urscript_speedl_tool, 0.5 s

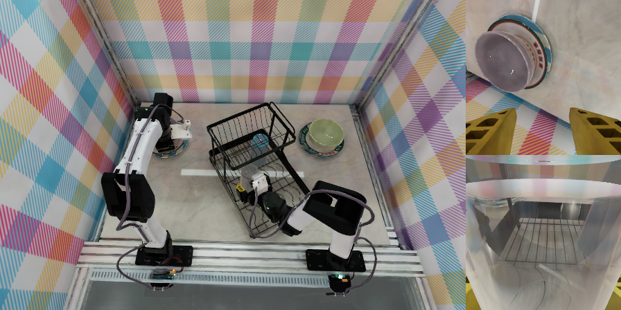R 58 875 419, -49 23 84, 86 -3 51, 77. L -263 764 537, -18 93 32, 26 36 -90, 50. Camera 962, -1 85 53, 100 1 0

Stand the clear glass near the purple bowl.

speedl(in_tool([0.035, 0.013, -0.140, -0.46, -0.05, 0.39]), a=5) # right
rq_move(75) # right
speedl(in_tool([0.083, 0.090, -0.088, 0.05, 0.61, -0.34]), a=5) # left
rq_move(118) # left
